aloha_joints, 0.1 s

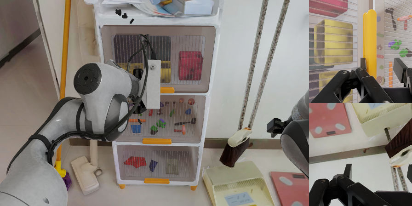R joints 7 -74 3 -153 -8 107 22, 285 -376 406, 48 -12 -87, 25 97 0, 89. L joints 4 -55 -35 -141 -37 145 -95, 390 76 498, 75 -33 -58, -61 1 -79, 50. Camera -322 33 947, 83 2 -56, 3 -100 0
[0.061, -0.961, -0.612, -2.453, -0.640, 2.534, -1.651, 0.57, 0.114, -1.288, 0.054, -2.672, -0.146, 1.871, 0.376, 1.00]

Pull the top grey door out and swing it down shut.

[0.070, -0.946, -0.618, -2.469, -0.651, 2.554, -1.638, 0.56, 0.114, -1.288, 0.054, -2.672, -0.146, 1.871, 0.376, 1.00]
